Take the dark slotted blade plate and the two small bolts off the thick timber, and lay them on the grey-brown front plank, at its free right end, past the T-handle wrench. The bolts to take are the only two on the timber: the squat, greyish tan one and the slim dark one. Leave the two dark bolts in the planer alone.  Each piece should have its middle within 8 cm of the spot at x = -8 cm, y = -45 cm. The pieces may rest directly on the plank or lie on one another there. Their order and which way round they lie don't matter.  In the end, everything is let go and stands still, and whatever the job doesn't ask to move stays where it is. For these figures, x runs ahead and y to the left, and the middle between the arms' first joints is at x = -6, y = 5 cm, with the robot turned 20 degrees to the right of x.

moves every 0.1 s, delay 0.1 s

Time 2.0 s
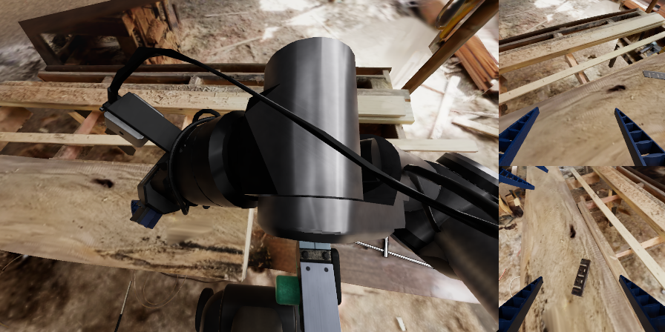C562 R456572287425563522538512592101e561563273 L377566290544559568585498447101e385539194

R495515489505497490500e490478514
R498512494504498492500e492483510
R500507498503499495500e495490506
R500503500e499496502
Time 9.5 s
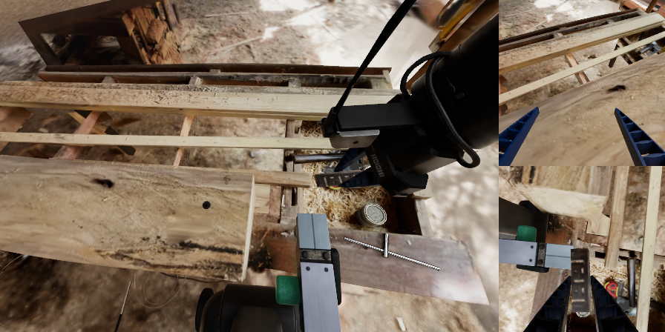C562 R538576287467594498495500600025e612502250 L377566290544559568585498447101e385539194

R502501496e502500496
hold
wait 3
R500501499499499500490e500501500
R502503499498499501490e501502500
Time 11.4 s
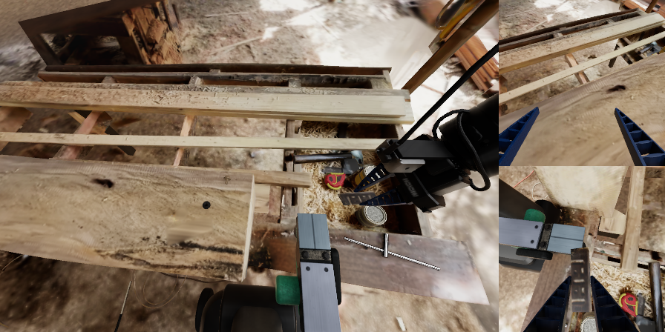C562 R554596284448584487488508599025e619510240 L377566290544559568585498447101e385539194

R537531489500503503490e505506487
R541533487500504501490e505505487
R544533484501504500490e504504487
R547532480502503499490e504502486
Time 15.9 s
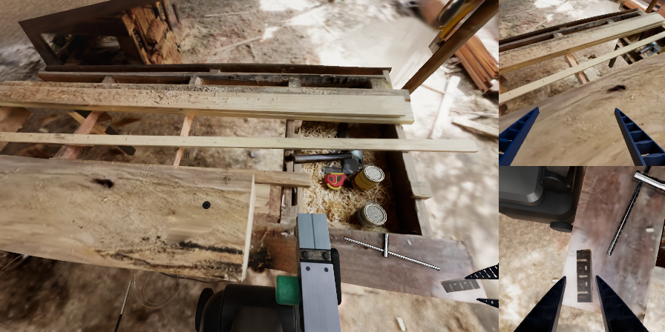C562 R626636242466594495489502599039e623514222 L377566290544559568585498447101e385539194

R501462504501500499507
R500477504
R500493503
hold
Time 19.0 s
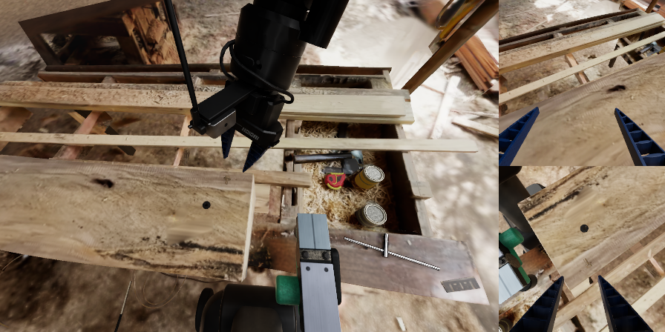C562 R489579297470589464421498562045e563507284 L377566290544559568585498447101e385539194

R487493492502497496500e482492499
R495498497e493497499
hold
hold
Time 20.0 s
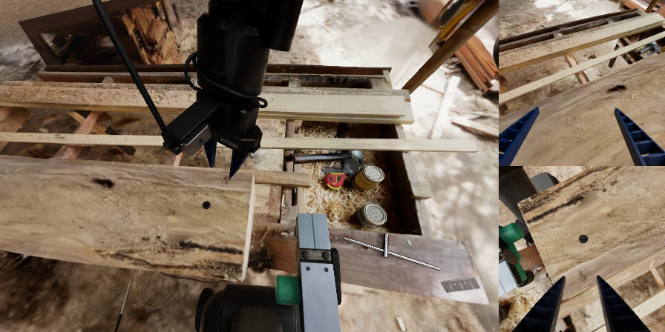C562 R484581295478591464415500552041e553507284 L377566290544559568585498447101e385539194

R500518500500495500500
R500519498499496500500e492503500
R499511499e494497499
R501508502
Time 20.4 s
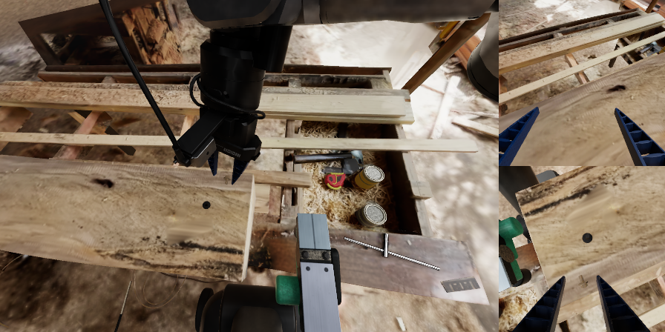C562 R484588294481590462412501547041e551509285 L377566290544559568585498447101e385539194

R500509501
R500510500
R500508500
R499507500
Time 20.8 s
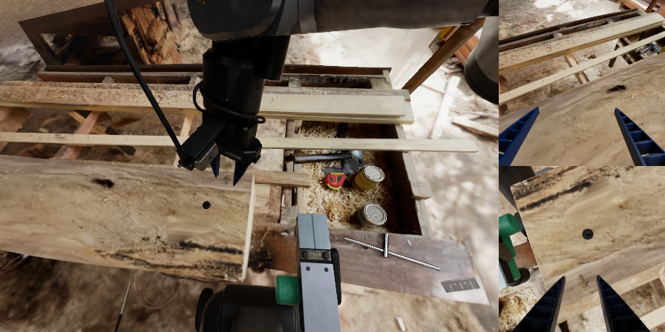C562 R484591294481591462412501547041e550510285 L377566290544559568585498447101e385539194

R499506500
R500506500e497498499
R500506500e497498499
R500505501
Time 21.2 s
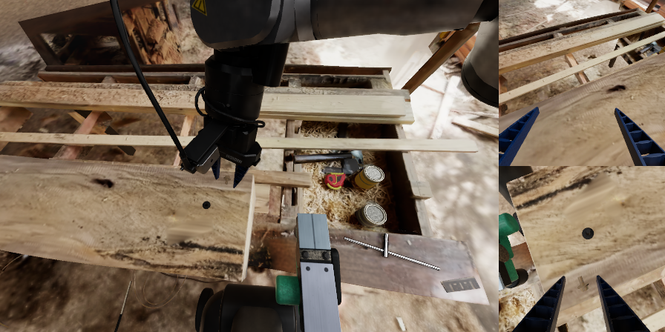C562 R484593294481590462412501547041e549510285 L377566290544559568585498447101e385539194

R499503500
hold
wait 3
R500502500
R500501500500499500460
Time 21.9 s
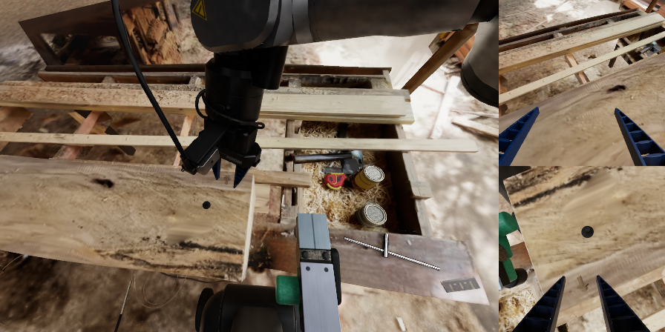C562 R484594294481591462412501547041e549510285 L377566290544559568585498447101e385539194

R500500500500499500460
R500500500500500500475
R500500500500500500487
R500500500500500500487
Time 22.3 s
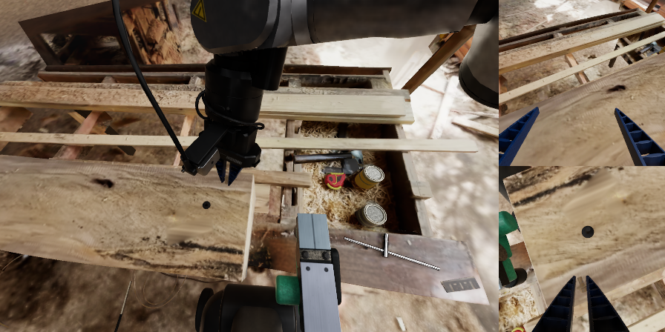C562 R484594294481591462411501546014e549510284 L377566290544559568585498447101e385539194

R500500500500500500487
R500483500
R500467500
R499458501
R499459501
R499476501
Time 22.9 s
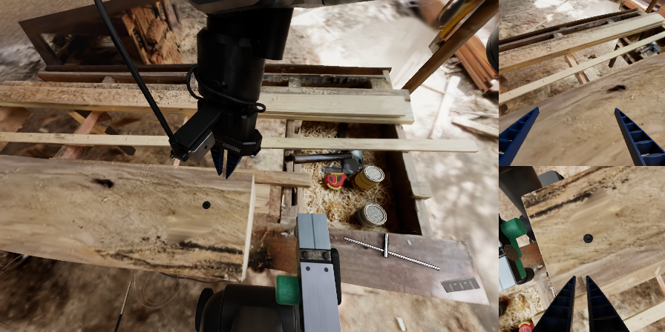C562 R484582294481590462411501546014e549505283 L377566290544559568585498447101e385539194

R498492501
hold
hold
R503500502e503500500
R513504510500500502490e513504502
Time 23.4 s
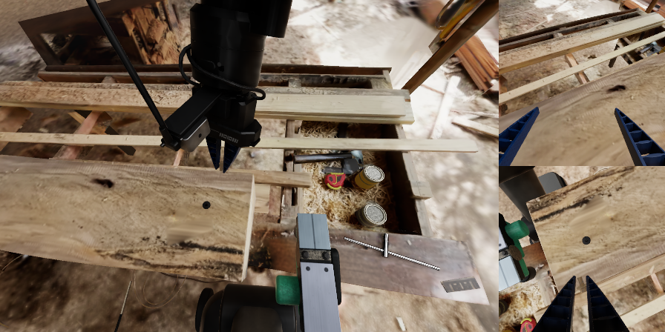C562 R484578295481591462411501546014e551503283 L377566290544559568585498447101e385539194

R528511520501502505490e528509503
R545520527501503506490e541514503
R561529529500504506490e549519500
R576537527500505506490e557523495
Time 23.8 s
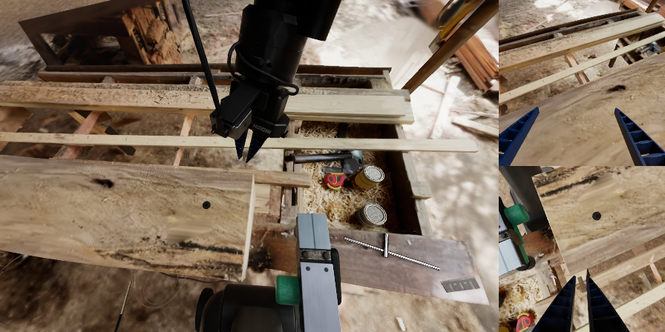C562 R498583303474590464412493547014e563506283 L377566290544559568585498447101e385539194

R592545519501506504490e564525487
R604551507501506503490e567525478
R613554491500506501490e566524469
R619555473500506498490e562520460
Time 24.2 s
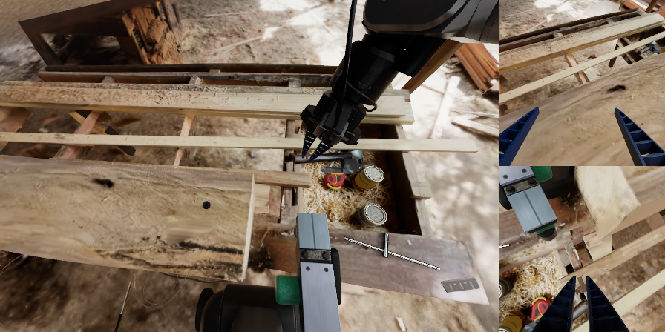C562 R537602310466589468415486551014e588516276 L377566290544559568585498447101e385539194

R618551456499505497490e557515453
R614543441498504496490e549509450
R606535431497503495490e540503449
R594525425496502494490e531498451
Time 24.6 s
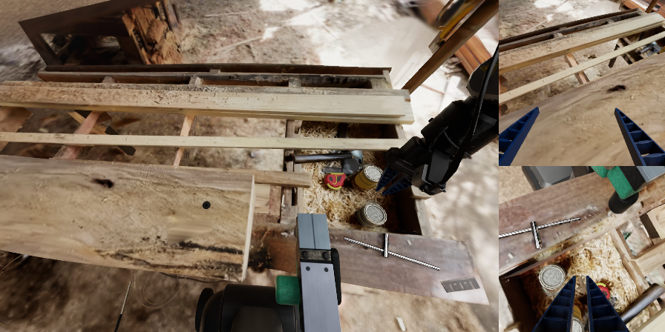C562 R585621292469590470417490555014e610521258 L377566290544559568585498447101e385539194

R579516427496501494490e524494456
R562508436496500495490e516493464
R543503451497500496490e510493473
R524501470498501498490e505495484
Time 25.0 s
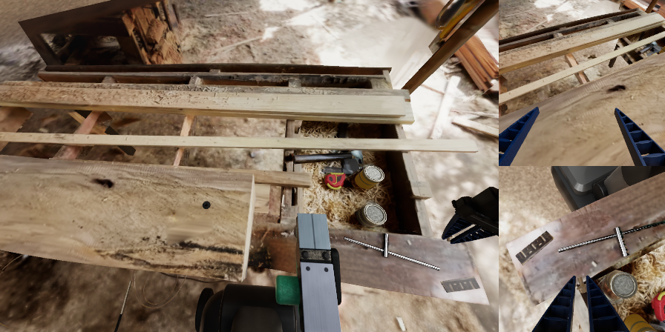C562 R616626265476591466416499555014e619519242 L377566290544559568585498447101e385539194

R509501488e502499494
R502501498
hold
hold
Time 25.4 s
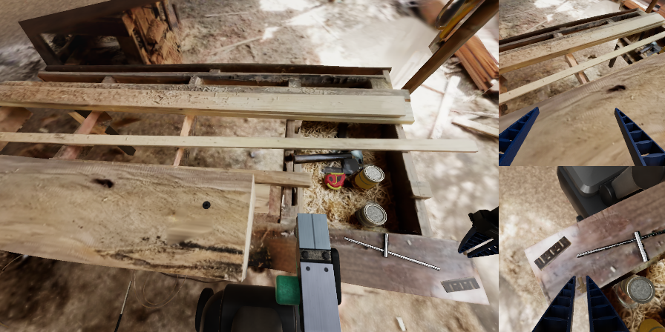C562 R620627260477591465417500555014e620518239 L377566290544559568585498447101e385539194

hold
R500513500
R500526500
R499532498
R500532497
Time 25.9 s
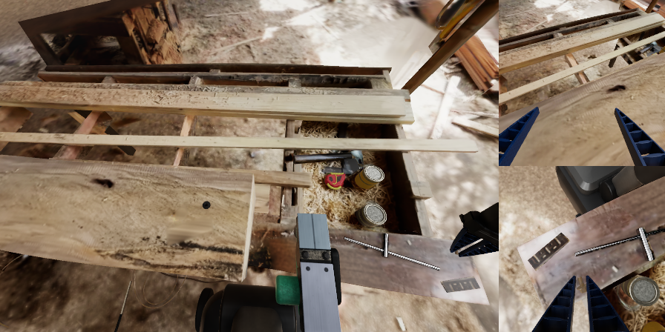C562 R620633261477591465417500555014e620522241 L377566290544559568585498447101e385539194

R500526498
R501520498e498519502
R501514499e499515499
R499510498
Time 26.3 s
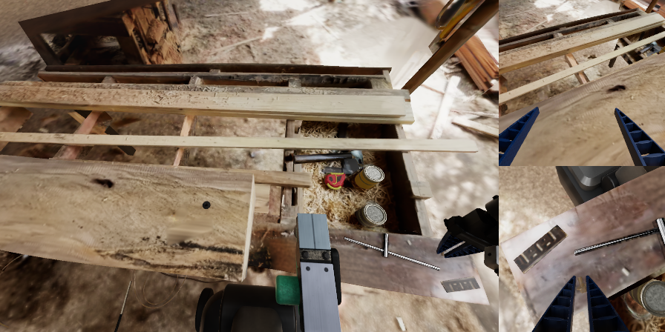C562 R620643260477591465417500555014e618530244 L377566290544559568585498447101e385539194

R499506499
R500503500
R500502501500500500515
R500501501500500500515
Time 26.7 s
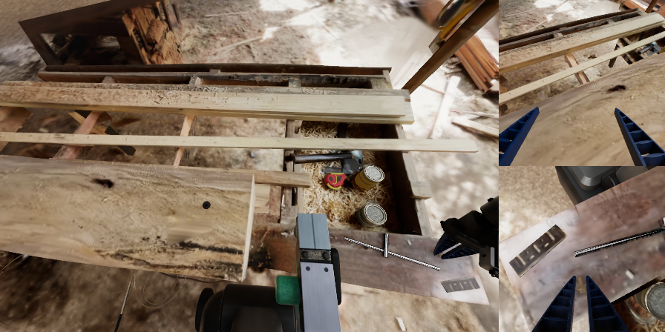C562 R620645260477591464417501555015e618532244 L377566290544559568585498447101e385539194

R499500501500500500511
hold
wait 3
R500489500
R500478500
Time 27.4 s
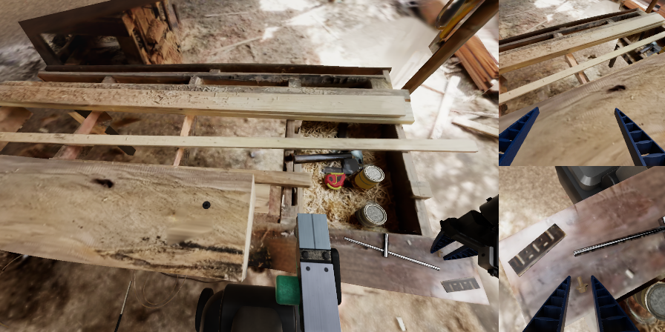C562 R620645260477590464417501555027e618531244 L377566290544559568585498447101e385539194

R501468500501500500510
R500464501501499500510
R501462502500499500514
R500462503501500500510
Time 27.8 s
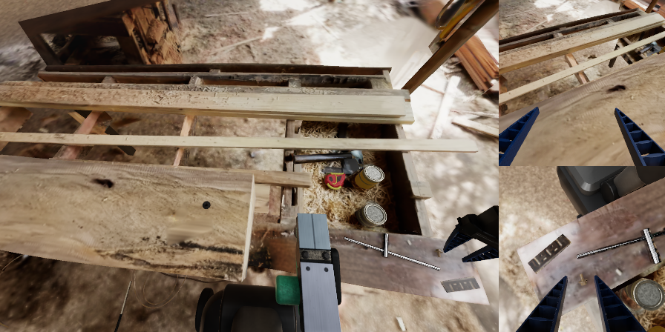C562 R620632259477590464417501555038e620522239 L377566290544559568585498447101e385539194

R501478502501500500505
R501494501
R500500500
hold
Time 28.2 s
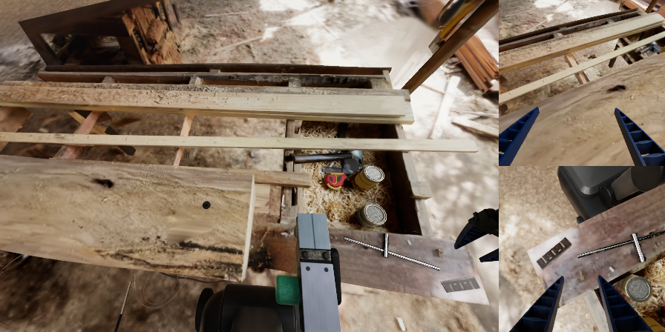C562 R620624260477591464417500555045e621518237 L377566290544559568585498447101e385539194

hold
R495500505e499501502
R482501519501501502500e497504510
R462500538503501504500e493507520
R443497554503500506500e489510531
R425491564504499508500e482510540
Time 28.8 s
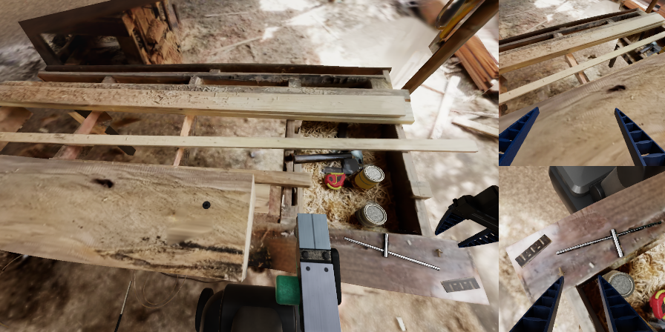C562 R609624270473590466418497557045e618519243 L377566290544559568585498447101e385539194

R409483570504499508500e475507546
R396473567502498508500e466504551
R384462559501496508500e457498553
R378453547501495507500e448491551
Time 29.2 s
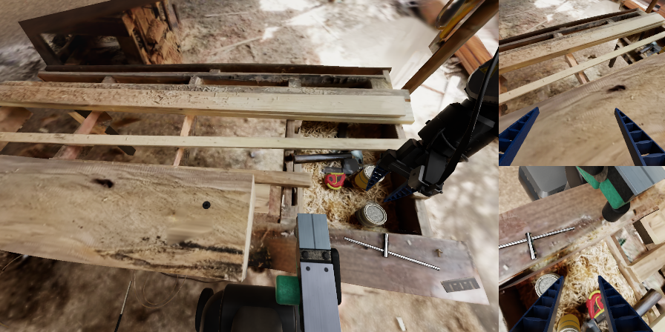C562 R569616297463587468419486557045e607522262 L377566290544559568585498447101e385539194

R376447530499493505500e441484546
R379445511498492502500e434479540
R386446493498491499500e431475530
R399451478498491496500e431473521
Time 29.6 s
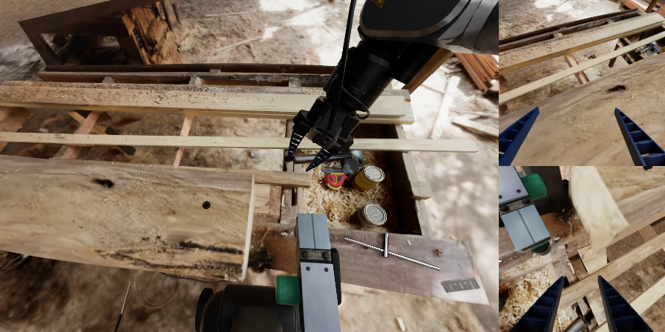C562 R519595305461584462416484551045e582516279 L377566290544559568585498447101e385539194

R411458467498492495500e433474511
R427466461498493493500e439476503
R443474460499494492500e446479498
R457482464500495493500e456483495
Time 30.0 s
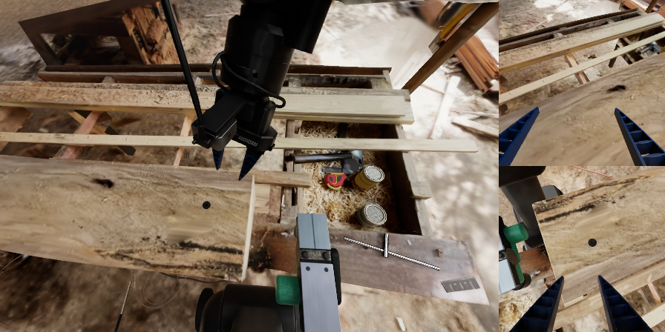C562 R485579291473585456410494544045e557506284 L377566290544559568585498447101e385539194

R471489472500496494500e468488494
R484494483500497497500e481494496
R494497494e493497498
hold
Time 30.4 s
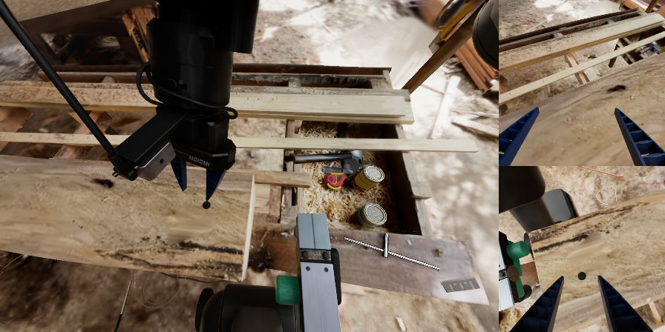C562 R474575281481587454408500540045e544502282 L377566290544559568585498447101e385539194

hold
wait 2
R500513500500500500495
R499524500500500500495
R501528498499500499494
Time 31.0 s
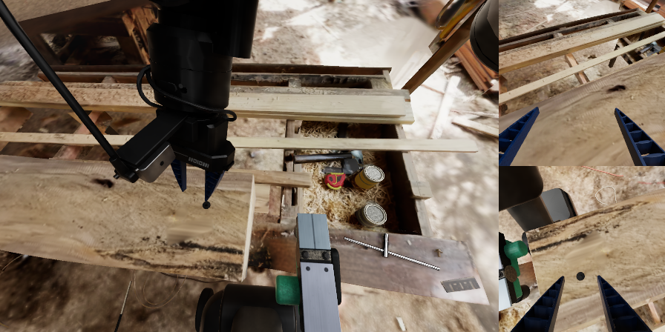C562 R474578282480587455408500540042e544503282 L377566290544559568585498447101e385539194

R501523498
R500519499
R500511500
R500509500
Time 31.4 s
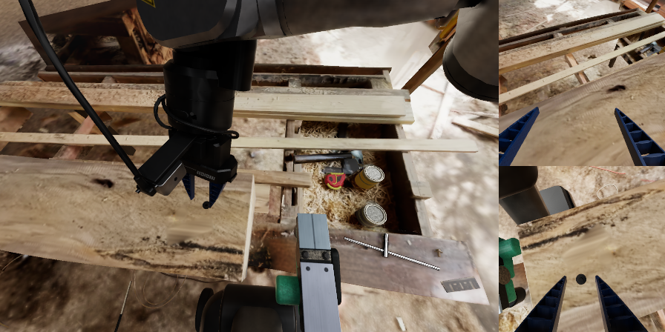C562 R474586281481587454408501539038e543507283 L377566290544559568585498447101e385539194

R500510501
R500510500
R500508500
R500507500
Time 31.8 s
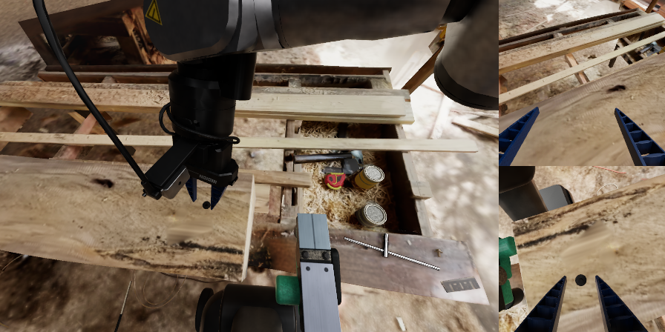C562 R474590281481587454408501539038e543509284 L377566290544559568585498447101e385539194

R501506500
R500506500
R500506500
R500506500
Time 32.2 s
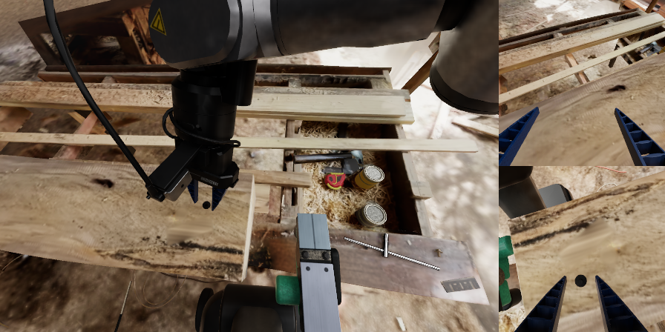C562 R474592281481587454408501539038e542510284 L377566290544559568585498447101e385539194

R500504501
R500502500
hold
hold
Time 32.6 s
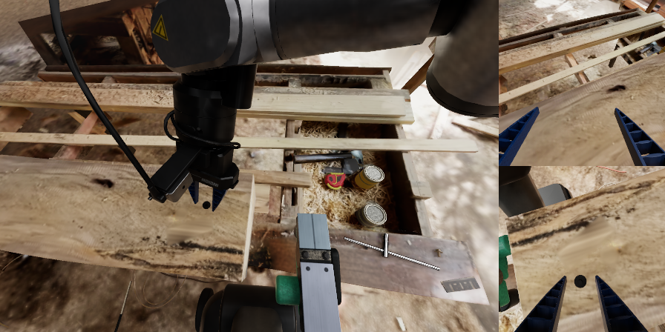C562 R474593281481587454408501539038e542511284 L377566290544559568585498447101e385539194

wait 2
R501500500500501500462
R501500500500501500462
R500500501500500500478
R500500500500500500492
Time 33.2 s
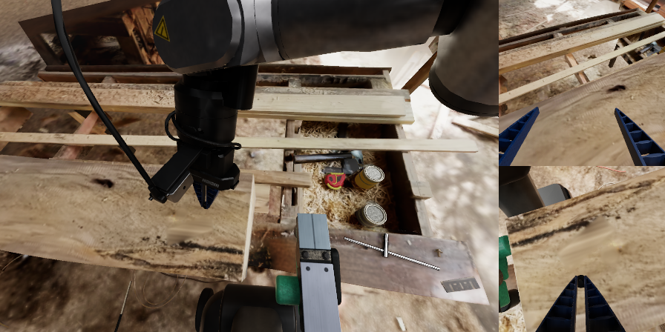C562 R474593281481587454408501540008e543511284 L377566290544559568585498447101e385539194

R500500500500500500493
R500500500500500500493
R500483500
R500467500
R498458501
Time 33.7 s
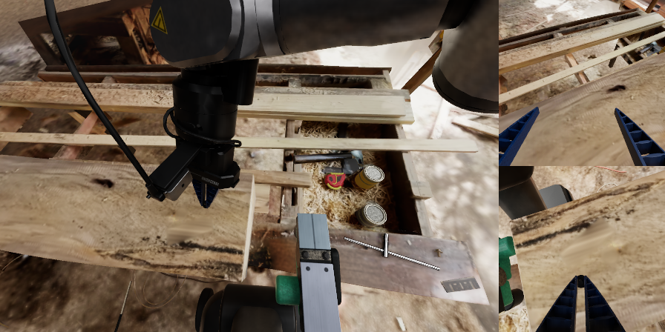C562 R474589281481587454408502540008e543509284 L377566290544559568585498447101e385539194

R499459501
R499475501
R499491501
hold
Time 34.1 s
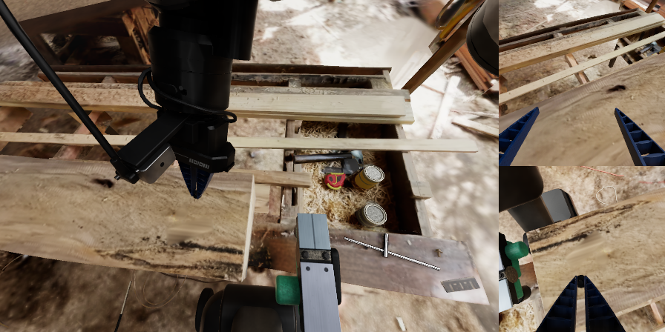C562 R474577281481587454408501540008e544503282 L377566290544559568585498447101e385539194

hold
R502499503499501501493e504501501
R508501511498503504493e514506504
R518506523496507507493e528513507
R529512533494512510493e542521507
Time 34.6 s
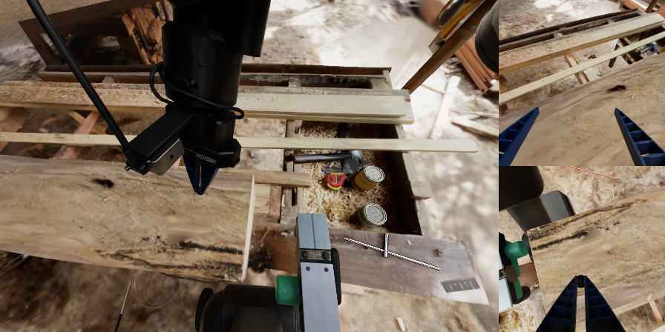C562 R476577284476585453409498542008e549505283 L377566290544559568585498447101e385539194

R543519540493516512493e554528504
R561529543492519513493e564533498
R578540540493522512493e570537489
R596552532494525509493e574538478
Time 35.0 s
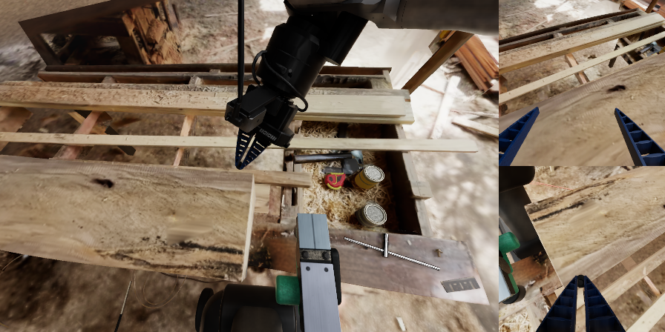C562 R496585301451574454422487561008e571515283 L377566290544559568585498447101e385539194

R612559518495527506493e574535465
R625564500496528501493e571529454
R633564478496527497493e564521445
R636558457496526493493e555512439
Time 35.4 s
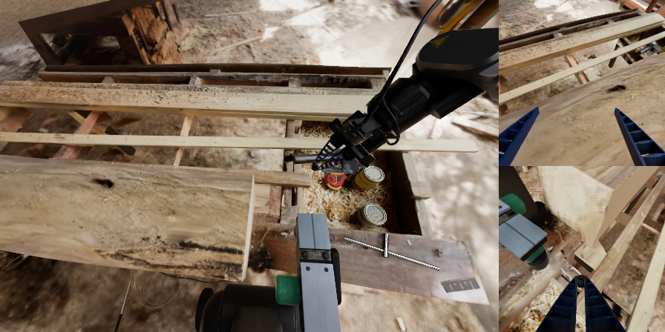C562 R543608306432568473451485586008e600527268 L377566290544559568585498447101e385539194

R635548440496523490493e546501437
R626535428497520487493e536492440
R613522421496517485493e527485445
R595509423496512486493e518482454
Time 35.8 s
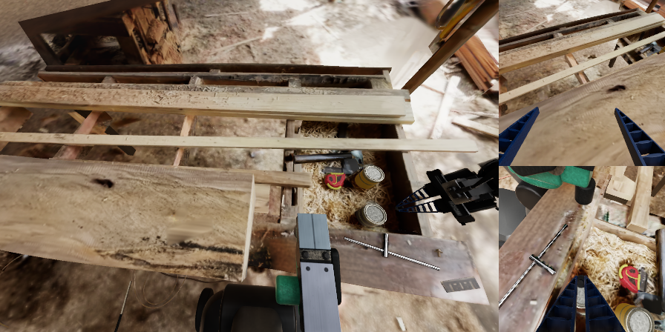C562 R597626282438578491477493597008e618528245 L377566290544559568585498447101e385539194

R576500433496509488493e511483465
R556496449497507491493e506485476
R532496469498504494493e503491486
R512499487498501497493e501496494
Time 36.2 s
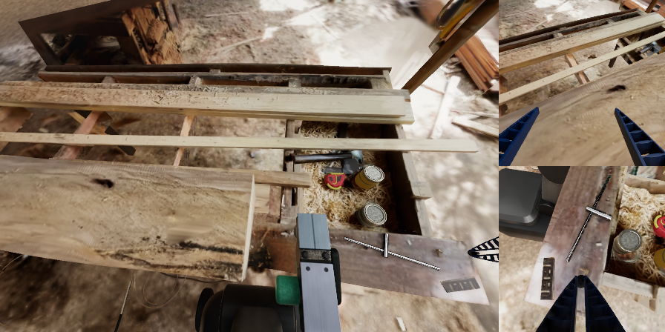C562 R625626258449586494488500599008e623521231 L377566290544559568585498447101e385539194

R502500498
hold
hold
hold
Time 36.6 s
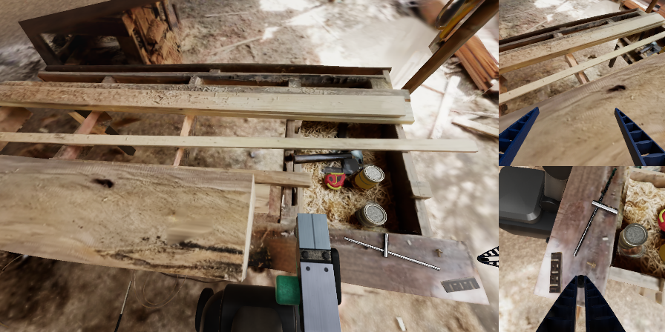C562 R627625256451587493488501599008e623522230 L377566290544559568585498447101e385539194

R500514499
R500527500
R500533499
R501533498
R500526498
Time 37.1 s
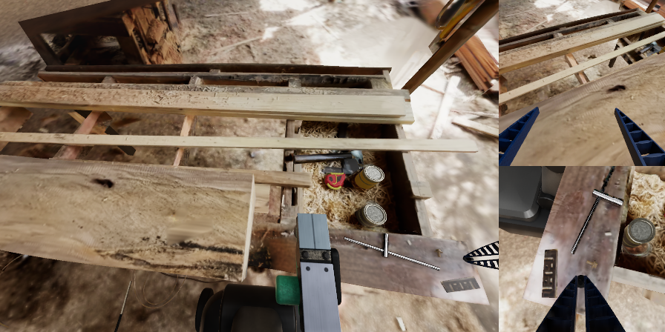C562 R627636257450587494488500599008e622529233 L377566290544559568585498447101e385539194

R500520498
R501513499
R500509499
R500505500
